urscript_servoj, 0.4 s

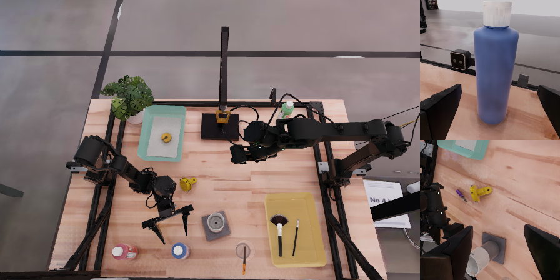R joints -2 85 77 -47 -1 69, 8 -74 232, 0 58 -82, 33 -77 -54, 49. L joints -14 111 27 63 53 16, -226 144 89, -91 -35 -22, -36 93 1, 76. Camera -296 12 1025, 43 2 -90, 1 -100 -1
servoj([-0.0263, 1.4823, 1.3378, -0.8131, -0.0226, 1.2126]) # right
rq_move(97) # right
servoj([-0.2381, 1.9456, 0.4712, 1.0926, 0.9213, 0.2779]) # left
rq_move(13) # left

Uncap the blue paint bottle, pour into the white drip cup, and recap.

rq_move(94) # right
servoj([-0.2797, 1.9716, 0.5181, 1.0841, 0.8730, 0.2712]) # left
rq_move(11) # left
